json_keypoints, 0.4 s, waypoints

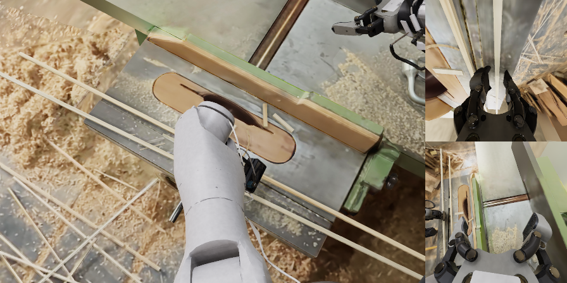R 563 -340 270, 80 24 -55, 26 -96 -3, 121. L 504 38 16, 1 0 -100, -49 87 -1, 27. Camera 276 172 947, 29 -19 -94, -56 -83 0
{"right": {"points": [467.0, -368.5, 335.6, 544.8, -272.4, 271.9, 581.9, -408.0, 267.8]}, "left": {"points": [503.0, 38.1, 136.1, 492.5, 58.1, 16.0, 515.5, 17.7, 16.2]}}

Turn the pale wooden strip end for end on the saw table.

{"left": {"points": [503.3, 37.5, 129.7, 492.3, 57.8, 9.6, 515.4, 16.4, 9.8]}}
